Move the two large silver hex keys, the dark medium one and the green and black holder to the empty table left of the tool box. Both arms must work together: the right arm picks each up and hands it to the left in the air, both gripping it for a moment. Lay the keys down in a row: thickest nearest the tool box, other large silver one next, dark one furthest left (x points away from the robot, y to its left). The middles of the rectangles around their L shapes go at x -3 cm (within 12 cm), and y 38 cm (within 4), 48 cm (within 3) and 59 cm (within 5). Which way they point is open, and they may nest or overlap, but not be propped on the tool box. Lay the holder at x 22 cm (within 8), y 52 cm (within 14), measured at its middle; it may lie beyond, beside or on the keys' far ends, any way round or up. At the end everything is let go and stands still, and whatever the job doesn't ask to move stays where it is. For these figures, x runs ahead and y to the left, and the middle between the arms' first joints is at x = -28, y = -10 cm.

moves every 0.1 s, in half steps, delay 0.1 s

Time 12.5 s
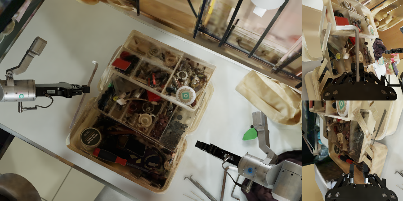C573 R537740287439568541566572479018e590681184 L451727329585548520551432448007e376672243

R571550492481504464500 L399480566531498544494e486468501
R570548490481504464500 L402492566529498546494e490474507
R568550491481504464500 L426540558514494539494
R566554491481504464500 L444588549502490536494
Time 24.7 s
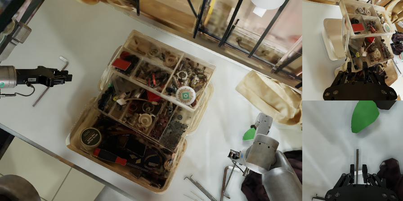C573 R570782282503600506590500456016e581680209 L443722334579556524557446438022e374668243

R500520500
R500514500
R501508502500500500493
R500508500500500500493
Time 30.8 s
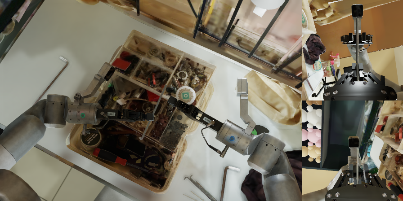C573 R515713312420516558524597508021e580688197 L498717305600493493492402482004e390691250

R570532473488528467500 L389540558528486537497
R560532477485528466500 L388536561529486538497
R554530479480528470530 L387528560532488539497
R556528481480528473530e504504462 L386522558531488542497
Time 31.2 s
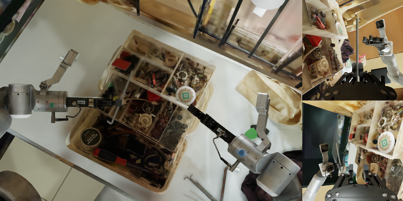C573 R529720308440541569547588488031e585687186 L475724318598520505520410462004e380679249

R554530479476528475520e500506473 L384512559531490542497
R554530479473530478505 L383504558531492542497
R553530480470528477500 L386492558531494542497
R551530482469526478500 L386482558531494542497
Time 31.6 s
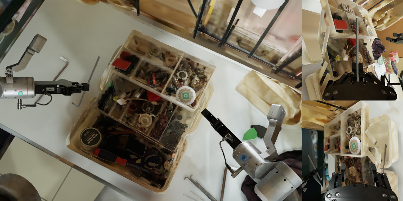C573 R543728303469567568556571457050e586687183 L448725332585549521551436443004e374668246

R549536486468524481500 L387482560528494541497e489470488
R545546486466522485500 L388486561527494542497e491476494
R544560492464522485500 L399522558515490536497
R543566498462522483500 L408558554504486532497
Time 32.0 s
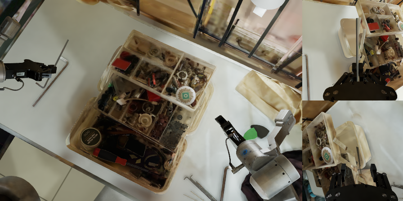C573 R552737300486583554554552434050e584687189 L428726343568566533568460439004e372664246

R541570502466522481500 L424586545496486528497
R542570503468522477500 L434598539494486525497
R541570502471522472500 L439602538492488526497
R538568501475522466500 L437602540493490528497
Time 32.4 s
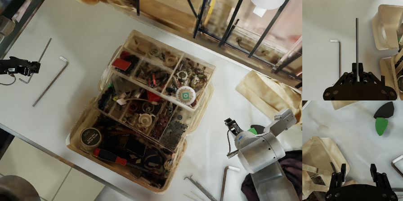C573 R562751300509594533548525416050e579687202 L411746351549579536581473448004e373664254

R539566498480522463500 L438600541493492530497e522522563
R540564500484520462500e458494561 L440600540494492532497e529530566
R544558505490516470500e466490551 L451580542496494528497
R550548510495512474500 L456562535496498525497
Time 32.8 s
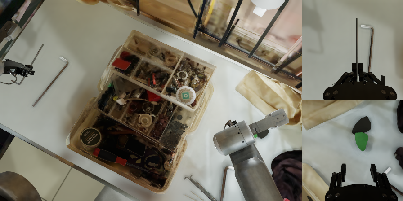C573 R571765301536591519538505408050e571687212 L397767358527590534589491454004e378668266

R539536508498508481500 L468538531499500518497
R522528506499504488500 L478524524500500513497
R512514503 L491508514502500506497
R504504499 L500500507
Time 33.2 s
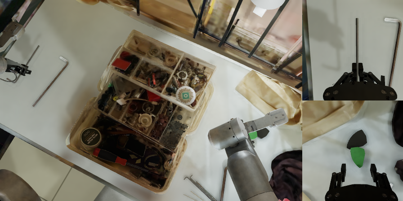C573 R577770302545588517534501406050e567687217 L392773362517593533589500455004e381671272

L502498503
hold
hold
R511520502496502505500 L502516503
R518540504493504510500 L502534503
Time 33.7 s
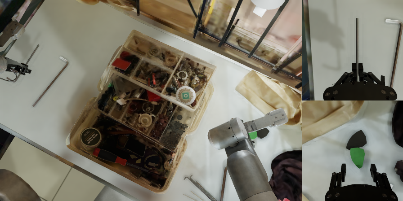C573 R577772302544588516534500406050e565687219 L391774362517593534589500455004e382672272

R522544506495504506500 L506536501
R520540507 L507530502
R515532504 L507520502
R511524502 L506514501
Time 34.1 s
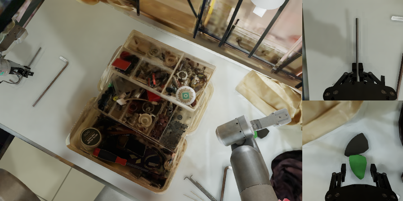C573 R582780304541590514533499405050e560686222 L392780362517593534589500455004e385675274

R508516501 L503504500500498500517
R506512501 L503498500500498500517
R504506502500498500460 L503486500500500500513
R501502502500498500460 L499480498
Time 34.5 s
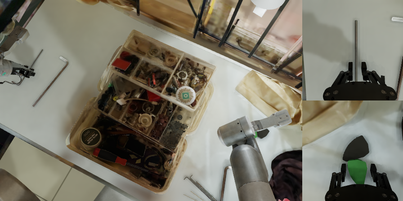C573 R583783304541590514533500406037e558686224 L393779362517592534590500455020e384674273

R502500499500500500462 L495456496
R502500499500500500466 L491436492
R502500499500500500466 L487434490509502498500
R502500499500500500466 L486444485515502494500
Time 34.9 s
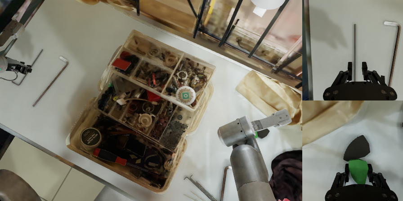C573 R583783304541590514533500406035e558686224 L392768363519591537589500455020e380669270

L487474482509500496500
L490496487
L499502496
hold
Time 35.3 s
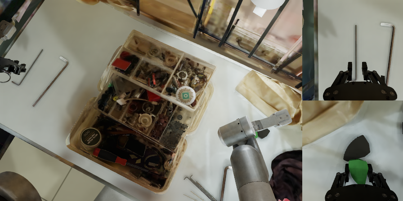C573 R583783304541590514533500406035e558686224 L391765360520589541590500455020e376666265

hold
R496492501 L521484492498502491540
R492484503503500500490 L542466483498504481540
R484466502508498501490 L560438470500508473532
